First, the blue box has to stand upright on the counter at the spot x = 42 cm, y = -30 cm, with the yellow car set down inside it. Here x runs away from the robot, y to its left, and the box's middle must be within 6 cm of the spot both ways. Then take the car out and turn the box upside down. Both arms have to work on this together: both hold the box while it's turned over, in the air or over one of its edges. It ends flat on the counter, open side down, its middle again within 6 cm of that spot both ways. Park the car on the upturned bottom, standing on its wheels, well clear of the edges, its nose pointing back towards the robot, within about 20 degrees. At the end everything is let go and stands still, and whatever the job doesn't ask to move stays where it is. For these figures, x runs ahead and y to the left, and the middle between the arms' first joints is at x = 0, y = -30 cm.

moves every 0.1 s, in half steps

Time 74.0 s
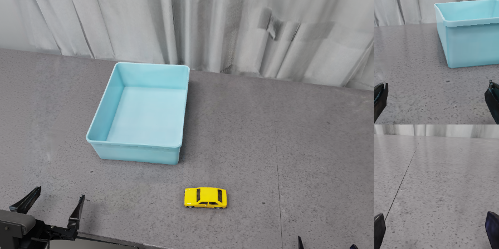C552 R572643290517525595599496484100 L427640317516517597598505483100

R493494505491494497500 L512480508490504500494
R483486509481488493500 L525460514480510500494
R478480514474484490500 L537436526473512499490
R476476516471482487495 L545418535473514497492
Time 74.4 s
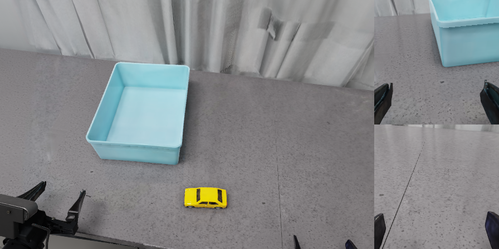C552 R569641291511534594599493491099 L430636319520530593597504478089

R480480514473484486495 L543424535475512496500
R478484514476484488495 L544434543475512498492
R488490510484488491500 L533456529484504499492
R484490513482488491500 L537456536486500500500
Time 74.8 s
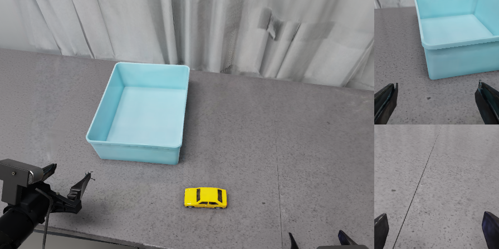C552 R566639293504544590599488501094 L436628325526542587596500472079

R480488516480484491500 L540450544484498503500
R486490511484488493500 L529454538490496502500
R484490513484486493500 L528452546492494501494
R478492516483482493500 L534458553490494504494
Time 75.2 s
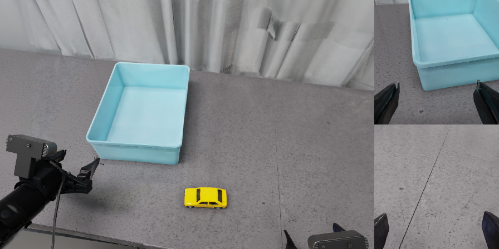C552 R563637295500552586598484510093 L442622332524549584596499473075

R471488519479478494500 L545458561487496506500
R478490514485482495500 L530464541493496505500
R478492514485482497495 L530468541495494505493
R473492517483480497495 L537470546495492507493
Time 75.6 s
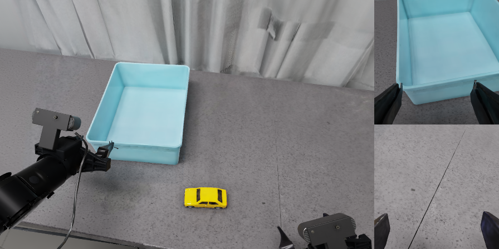C552 R559635298493559581596482522090 L450620340522557580596500474069

R465490520481476495500 L547464557495492507500
R474492513486482498500 L528468542499494506500
R470494513486480498500 L529470540501492506494
R464496514484476499500 L538472542501490508494
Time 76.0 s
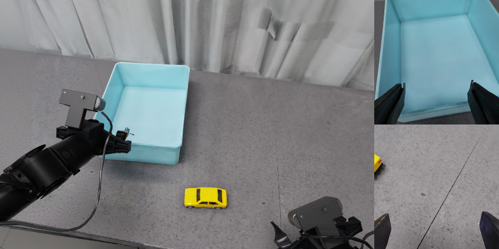C552 R555634301486565575592481534089 L458619348519560578597501475063

R459494519482474499500 L547468551501488508500
R467496510486480500500 L526468534505490507500
R465496508486480502500 L526468532507490507495
R459496511484476503500 L533468535507488507495
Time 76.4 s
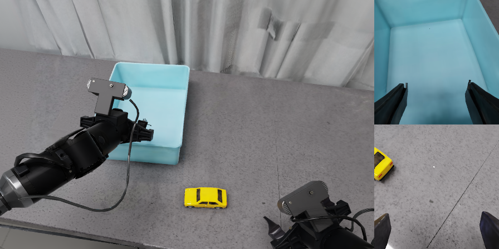C552 R551633305480570568588482545089 L468620355516562577597504477058

R452494515484472503500 L544466543509486506500
R461496507489478504500 L523464528509488506500
R458496505487476504494 L523464526511486506494
R454496506485474505494 L531464527515484505494
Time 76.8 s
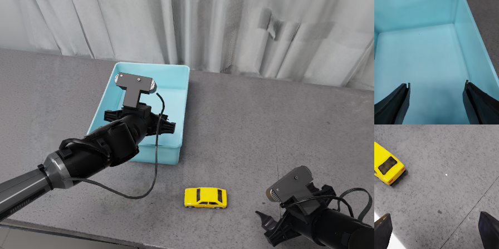C552 R546633309473575561581484556085 L479622361512562577598506480053

R447492509485468505500 L542462533517484505500
R458494501489476506500 L520458521515486503500
R453496500489474506500 L518454519517484503495
R447494501487470506500 L524452522519482503495
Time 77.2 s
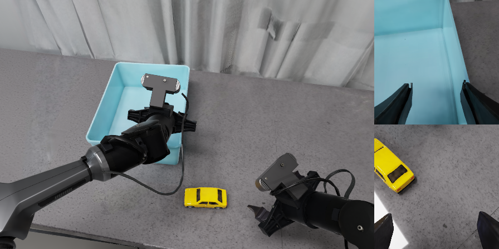C552 R541633313466578554574486566084 L490626365510561579598507482048

R441494502485468509500 L532452523521482502500
R432494506484460511495 L528450521521484502500
R426492507484456511495 L518444519521484502500
R438490497488464510500 L494434513519484503500
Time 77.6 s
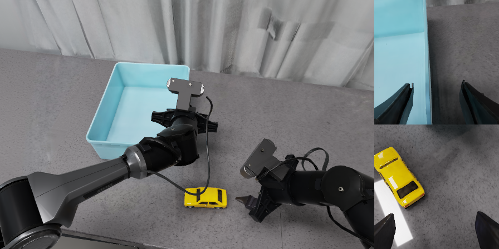C552 R533634319457580542561491579079 L502631368508559580598509484047

R441488490490468512500 L473426507518484501500
R443488486490468514500 L460420503516484501500
R443486486488468514500 L458418501516486501500
R448484483488472514500 L458418501516486501500
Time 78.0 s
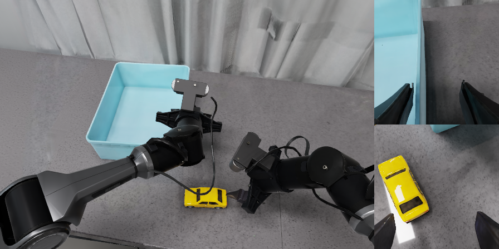C552 R528636322451581534550494586079 L503631369507558581598509485047

R453480478490474514500 L458420501516486501500
R457478473492476514500 L460428501514488502500
R458476471492478514500 L467446500510490500500
R460474470490480514500 L477472498506494501500
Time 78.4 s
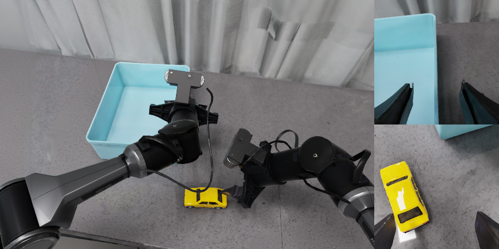C552 R524637325448581529543496590079 L499621369503553585599510490047

R460472468490480514500 L489492498
R460472468490480514500 L496504499
R465470465492482514500 L500508500
R471470460492486514500 L500508500
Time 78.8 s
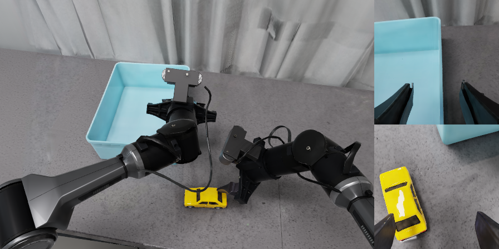C552 R522638326446580526539497592079 L498620369502552585599510491047

R474468458492488514500 L500508500
R477468459492488514500 L500506500
R477468459494488513500 L500504500
R477468459494490513500
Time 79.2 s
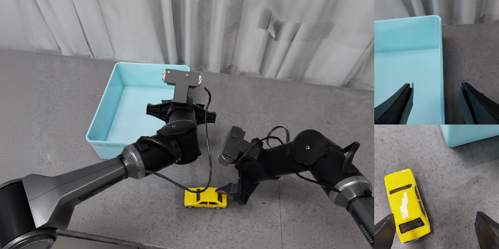C552 R521637325444580524537498593079 L498621369502552585599511491047

R484470464494492511500
R489478470495494507500
R494488479496494503500
R498494490
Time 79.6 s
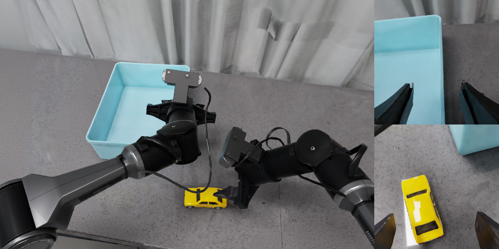C552 R519634322441578521535501594079 L498621369502552585599511491047

R499498496
hold
hold
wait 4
R497514492497490494494 L503508506488498500500
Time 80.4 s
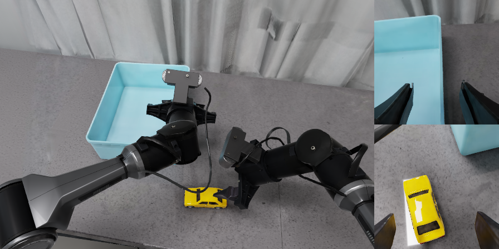C552 R519634321441578520534502594078 L498621369502552585599510491047

R493526485496478489494 L504518510478496502500
R484546480495470485500 L503534518466496504493
R478568481495466485500 L500552524458494505493
R476572488496472489500 L500562533466496504500
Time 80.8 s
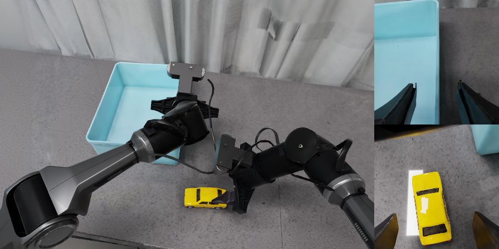C552 R516638319442581511520501598074 L499626372499566576599511492040

R475568494497478492500 L502564536476498502500
R477566498497482494500 L503560540486500500500
R478566500497484496500 L503554542493500497500
R476564500498486498500 L507544539497502494500
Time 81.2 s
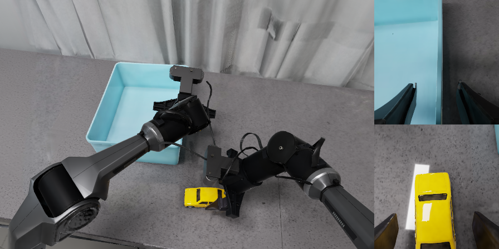C552 R512647319443582505509501600074 L498637379495572570599513493040

R475562498498488498500 L511538537499504494500
R483546495498492498491 L510520525501504494491
R491530494498496498491 L510506512501502494491
R497518492498498498482 L507496505501502494482
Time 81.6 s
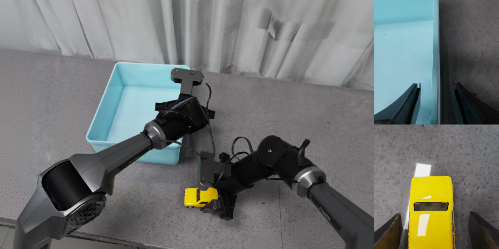C552 R509652319443582503506500600062 L498641382496572570599513492028

R499514492496498499482 L505496503499500494482
R499516492496498499482 L505496503499500494484
R499516492496498499482 L505496503499500494488
R503514495498498498482 L504496501499500496491
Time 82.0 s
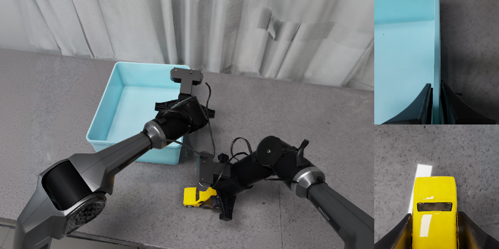C552 R509652319443582502505501600044 L498641382497572569599511493004

R504512497497500496482 L504496501
R504512497497500496491 L502496500
R504510497498500498491 L502496500
R504510497498500498491
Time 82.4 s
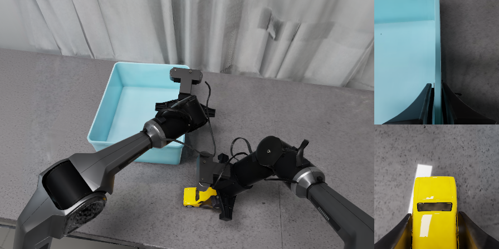C552 R509652319443582502505501600044 L499641382498572569599510493004

R504492497502500500490 L499480496
R504476497504500501490 L495464495
R502452498509500505490 L492442491
R502428498512500508490 L488420490
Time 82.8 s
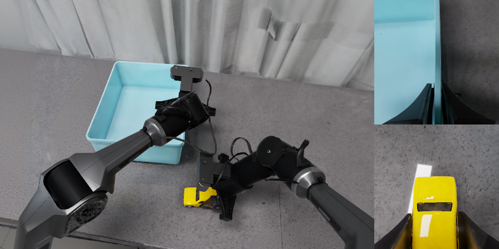C552 R509651319443582503505500600044 L499639382497574567599511493004

R502420498514500510490 L488416492
R500416498514500510490 L489422494506502499497
R496432501512500508490 L491440495506502499497
R496444501509500506490 L493454497508502497497
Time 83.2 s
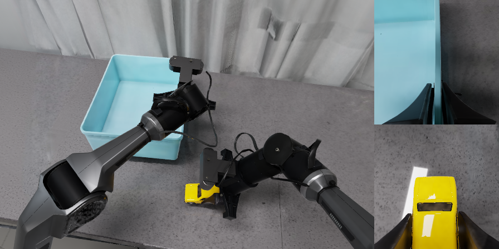C552 R510645318441581505504497600044 L498633381497574567599512492004

R496454503507500507490 L496458499508500497497
R496458503507500507490 L496462501508500497497
R496458503507500507490 L496464501508500497497
R494458503507500507490 L498464502508500497497
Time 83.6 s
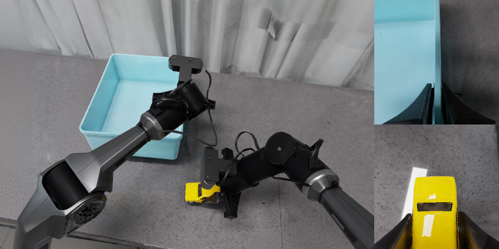C552 R510644318441580506504495600044 L498632380497574567599511492004

R494466501505500505490 L498468502508500497497
R496478501 L498474502506500497497
R496490501 L498486502
R498496500 L500494502
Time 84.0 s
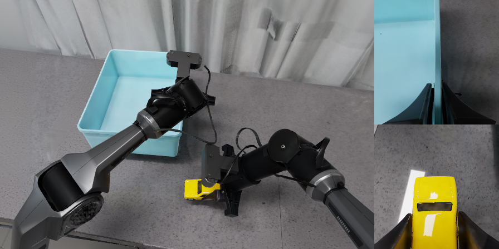C552 R509640318439579507504494600044 L498628381498573569599510493004

hold
hold
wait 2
R500476502505508503490
R500450502507514505490
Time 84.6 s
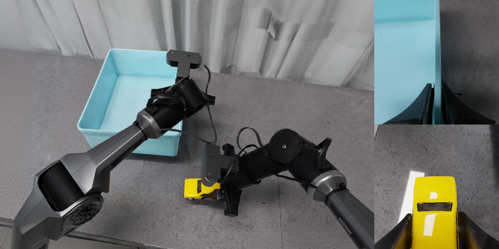C552 R509638318439578509506493600044 L498628381498572569599510493004

R501428504510520508490
R499416506512524510490
R501418508512524510490
R512420510512530510490 L513498481500514500497
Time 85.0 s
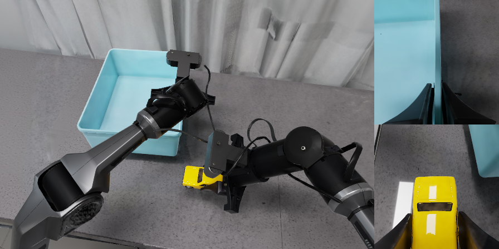C552 R509624318436574521519489598044 L498628381498572569599510492004

R520422511512534510490 L524494463500524500497
R523440514509530506490 L526494461500526500497
R547458524509534505490 L536490449500534500497
R568470531507542505490 L542494436498542498497
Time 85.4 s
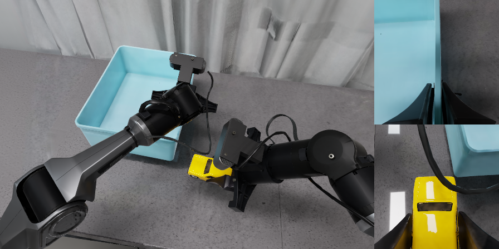C552 R514613317437570533534488593044 L501626374507572569597511478003

R558486528505534503490 L534498451498534498497
R562494530505534503490 L535500447500536498497
R575496532503540504490 L536502439500540498497
R562498532505534503490 L530504450498532498497
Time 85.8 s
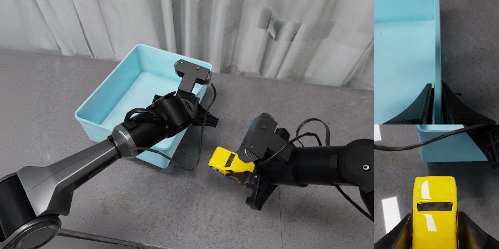C552 R524610318441569543550489586044 L504625365520573566591512460003

R569496533505536505490 L533504445497536496497
R579496535505540505490 L534506437497540494497
R565498533503536504490 L529508448497534494497
R569494533503538506490 L535506443497536492497
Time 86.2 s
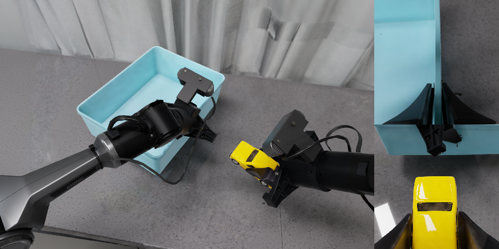C552 R534609319448567552564490576044 L506624357531573561582512444003

R579492535503542506490 L536504439497542492497
R569498533503534504490 L534504449497534492497
R573498532503536504490 L535504447497536492497
R583498532503540504490 L535504443496540490497
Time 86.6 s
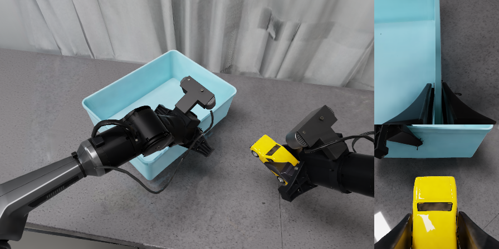C552 R544606320456566561577492564044 L507625348540575552569512429003

R570500530503534504490 L532504454496534489497
R577498531501536504490 L534502453496536487497
R587496531501542504490 L534500451496538487497
R574498530501536504490 L532500464498530486497
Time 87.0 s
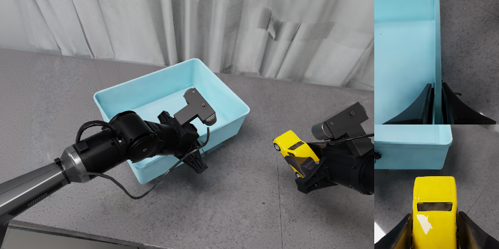C552 R554605321465565567587496549044 L508626339550577541551512415003

R580494529503536504490 L532500462495532485497
R591490531504540501490 L533500458495534483497
R579490531504534501490 L531498468495526483497
R584488530504536501490 L533502466493528483497
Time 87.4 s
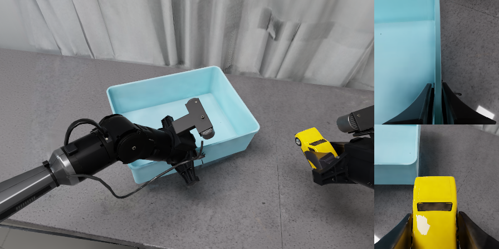C552 R564604322474565572594500534044 L508627332557577531534512407003

R597486532504542501490 L532506462491532483497
R584492530502536500490 L529504470489526484497
R581496531502532500490 L529510467489528484497
R581498532502532500490 L530516462487532482497
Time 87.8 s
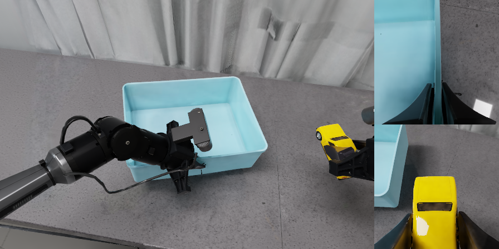C552 R573601322484565575598502519044 L508629327561577518513512402003

R569502533502526500490 L528534465487530482497
R552504531504518497490 L531548470485522482497
R542504529503512495490 L531554482485508482497
R538504530505510493490 L532554494483498483497
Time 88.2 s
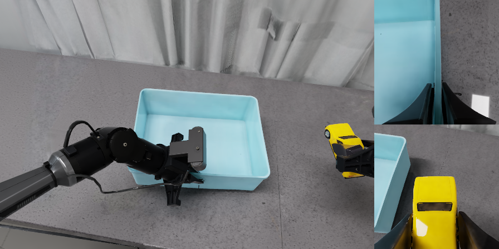C552 R576601322487565575599504514044 L508636321564577507495512401003

R538504530505510493490 L531534505483490483497
R538506530503510493490 L532514507483486483497
R531502525503510495490 L530504507483486483537
R521498517505506495490 L527504503481488485537
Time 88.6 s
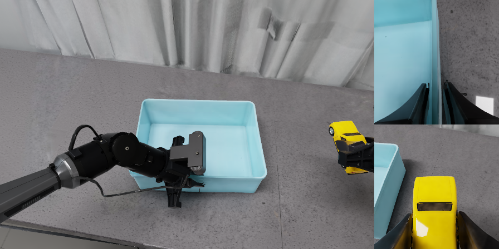C552 R579602325491565575599502510044 L509638323565575509495516401024

R510496508504504497490 L526506499477488486525
R503496504 L525510492473486486506
L523510492476488488500
L519508493478490490500
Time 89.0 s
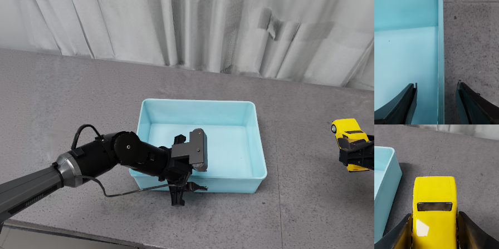C552 R580602326492564576600501509044 L511639323567574508498513401039

L513506492483492493500
L498478490487494494500
L484452489491498495500
L466432492495498497500
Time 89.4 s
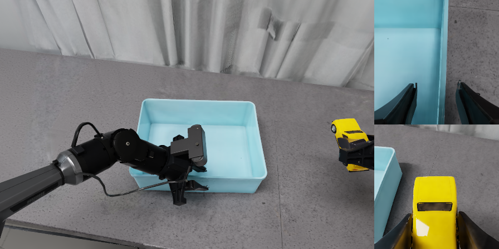C552 R580602326492564576600501509044 L510636323569573506503505400039

L456416493500496498500
L451418496502496498500
L440438506502486498500
L430456518499476496500
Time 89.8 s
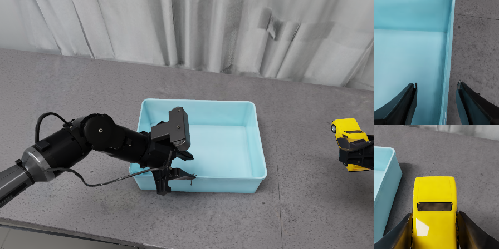C552 R580602326492564576600501509044 L502624325569571511509506401039

L433470522499474496500
L429482525497472496506
L426488527497470496506
L435492526499472496500
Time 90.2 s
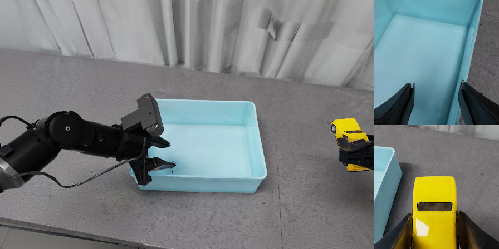C552 R580602326492564576600501509044 L489620330568570523527506404045

L434492528499470496500
L431490533499468496500
L436490531499470496500
L435488534501468496506
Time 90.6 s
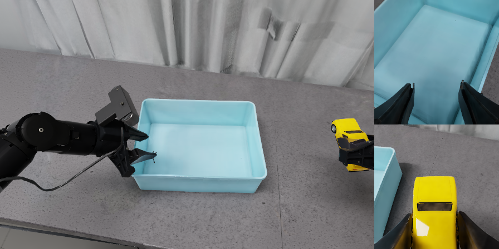C552 R580602326492564576600501509044 L478618335564568534543504410046

L429490537499466496506
L437490533499470496500
L433490536501468496500
L427492537499468496500
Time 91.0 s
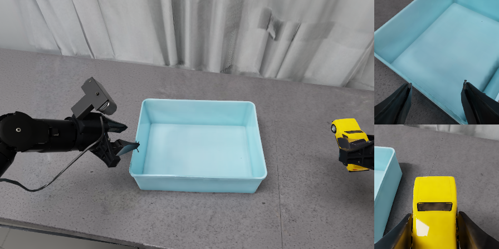C552 R580602326492564576600501509044 L467616340559567546559503419051

L435494536500470498500
L433492536500468498505
L429490537499468496505
L435488536501470496500
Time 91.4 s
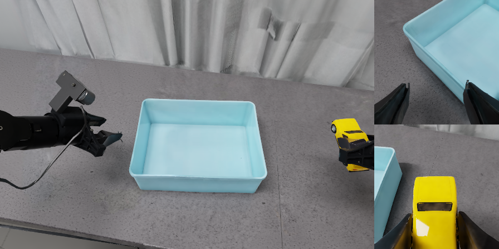C552 R580602326492564576600501509044 L456615345551567555573501431055

L437488535502472498500
L445486534504474497500
L449486533504476497500
L457486530504480497500
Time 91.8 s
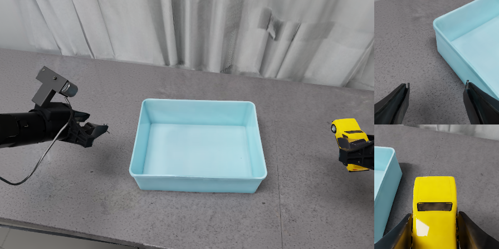C552 R580602326492564576600501509044 L447614349544566561581499442055

L466486526504484499500
L472488523504486499505
L474492523504488499505
L476494523504488501500
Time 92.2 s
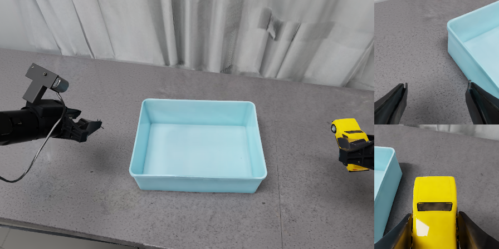C552 R580602326492564576600501509044 L443613350541566563585498447060

L478492522504490501500
L478492522504490501500
L476492523504490501500
L479494522504492499500
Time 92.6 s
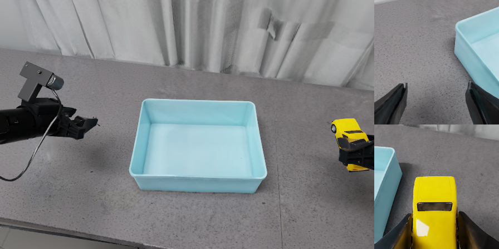C552 R580602326492564576600501509044 L441612351538565565587498451060

L485496521502494502500
L491496518
L495498517
L495500515
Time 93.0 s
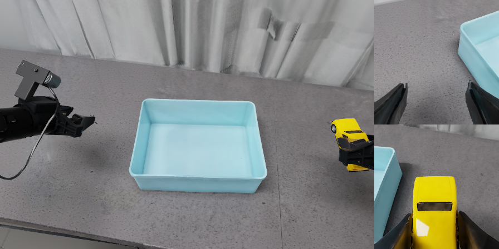C552 R580602326492564576600501509044 L440612352537565566588498453060

L495500515
L496500513
L497498509
L499498504
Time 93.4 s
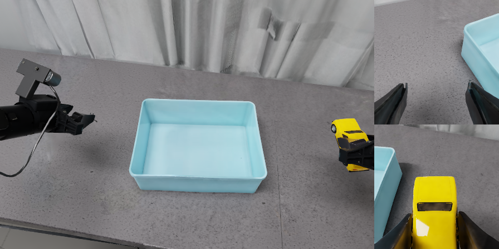C552 R580602326492564576600501509044 L439612354536565567588499453060

hold
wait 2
R475506510501488496490
R451510521503476493490
R430516531504466489490
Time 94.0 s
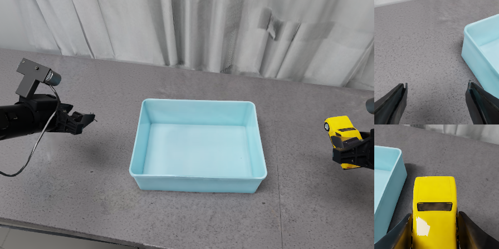C552 R576602328488563576599498516044 L439612354536565567588499453060

R423524534502462489490
R434524528501468494490
R433524526501468494490
R428522529503466491490
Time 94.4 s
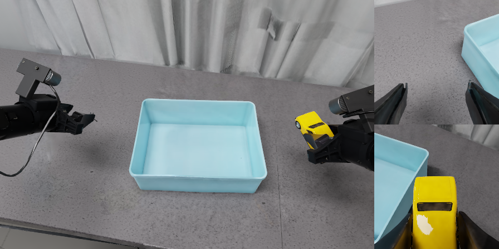C552 R564605333477563574593493535044 L439612354536565567588499453060

R435518526503470493490
R430516527505468493490
R426512527505466491490
R435506524505468493490
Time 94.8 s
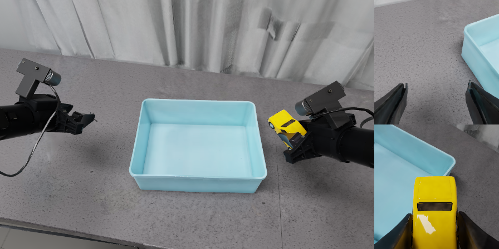C552 R553609338467564569585488552044 L439612354536565567588499453060

R429506523505466493490
R425508525506464491490
R432506520505468493490
R428506519505466493490
